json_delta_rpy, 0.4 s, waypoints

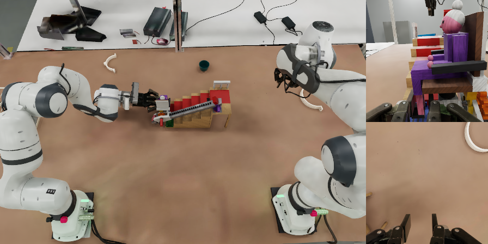R 472 -482 286, 0 0 -100, -40 -92 0, 36. L 516 89 101, -2 -98 -17, -100 2 -3, 23. Camera -157 -10 1206, 44 0 -90, -2 -100 -1

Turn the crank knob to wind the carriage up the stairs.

{"right": {"position": {"x": -0.2, "y": -0.1, "z": 0.2}, "rotation": {"roll": 0.0, "pitch": -0.1, "yaw": 0.0}}, "left": {"position": {"x": 3.3, "y": 68.0, "z": 13.1}, "rotation": {"roll": -0.1, "pitch": 0.1, "yaw": 0.1}, "grip": 0.26}}
